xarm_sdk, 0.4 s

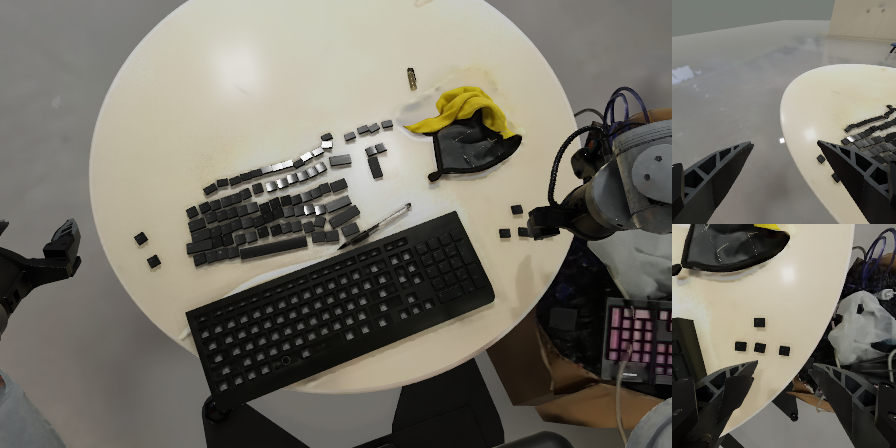R 288 -373 49, 17 -3 -99, -18 -98 0, 66. L 464 308 147, 79 -21 -57, -28 -96 -3, 79. Camera 105 24 798, 36 -11 -93, -30 -96 0
right.set_servo_cartesian([287.8, -373.0, 48.6, -180.0, -9.7, -10.3])
right.set_gripper_position(717)
left.set_servo_cartesian([464.4, 308.2, 147.3, -177.3, -55.0, -18.2])
left.set_gripper_position(850)

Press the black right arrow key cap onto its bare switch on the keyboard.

right.set_servo_cartesian([297.5, -374.4, 26.0, -180.2, -7.3, -15.7])
right.set_gripper_position(284)
